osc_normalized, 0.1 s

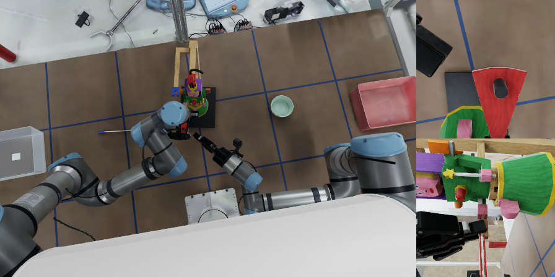R 367 7 274, 77 63 -10, -7 -7 -100, 31. L 472 44 285, 26 -6 -96, 23 97 0, 16. Camera 155 -8 1347, 18 -3 -98, -18 -98 -1

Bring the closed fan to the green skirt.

[0.000, 0.000, 0.000, 0.000, 0.000, 0.000, 0.29, 0.006, -0.001, 0.000, 0.000, 0.000, 0.000, 1.00]
